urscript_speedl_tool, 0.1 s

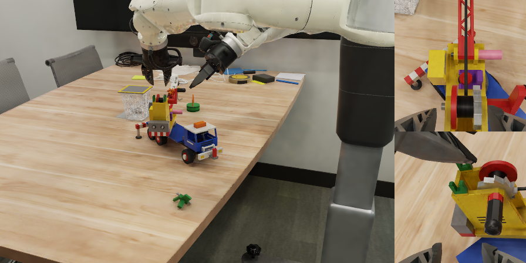R -11 324 1158, -72 61 -34, -11 39 92, 23. L -119 312 1153, 3 86 51, 100 1 -8, 36. Camera 529, 0 38 93, 100 1 0

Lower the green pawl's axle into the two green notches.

speedl(in_tool([-0.092, -0.165, 0.086, 0.26, -0.03, -1.05]), a=5) # right
rq_move(188) # right
speedl(in_tool([0.000, 0.000, 0.000, 0.00, 0.00, 0.00]), a=5) # left
rq_move(156) # left
